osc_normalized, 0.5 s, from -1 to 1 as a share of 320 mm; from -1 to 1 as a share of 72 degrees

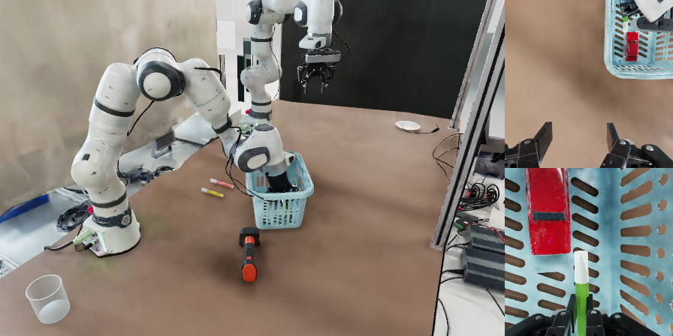R 451 -109 46, 20 15 -97, 80 54 25, 14. L 427 169 422, 0 0 -100, -82 -57 0, 63. Camera 882 -1126 857, -43 75 -50, 87 49 0

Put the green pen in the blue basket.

[-0.001, 0.001, -0.039, 0.000, 0.000, 0.000, 0.93, 0.000, 0.000, 0.000, 0.000, 0.000, 0.000, -0.42]
